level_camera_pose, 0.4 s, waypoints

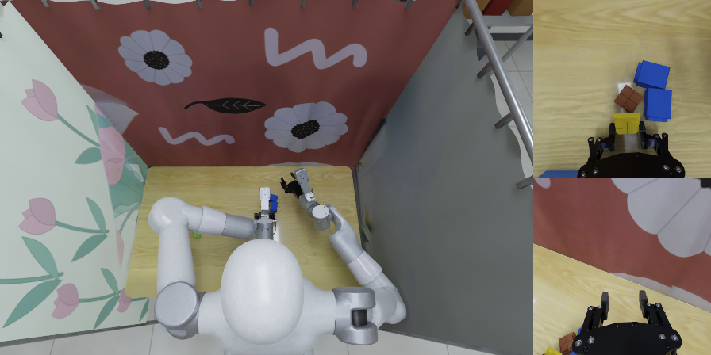R 84 1116 495, -42 42 81, 88 -2 47, 41. L -18 1257 382, -3 85 53, 100 1 4, 30. Camera 1288, -1 91 41, 100 1 0
R521779374458542581588498547041 L496814346497585553600501504030

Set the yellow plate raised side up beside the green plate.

R521779374458542581588499547043 L496804346498585553600500504017
